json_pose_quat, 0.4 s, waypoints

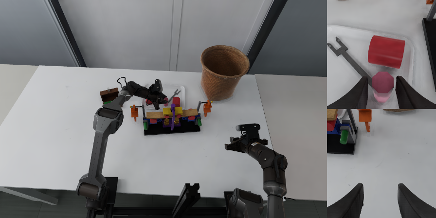R 227 -279 197, 66 14 -74, 20 -98 0, 42. L 517 40 56, 19 -78 -59, -98 -22 -2, 34. Camera -141 24 937, 56 2 -83, 6 -100 2
{"right": {"position": [0.227, -0.279, 0.197], "rotation": [0.038, -0.929, -0.093, -0.357], "gripper": 0.042}, "left": {"position": [0.517, 0.040, 0.056], "rotation": [0.276, 0.694, -0.561, 0.357], "gripper": 0.034}}

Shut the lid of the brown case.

{"left": {"position": [0.531, 0.078, 0.095], "rotation": [0.253, 0.719, -0.535, 0.366], "gripper": 0.035}}
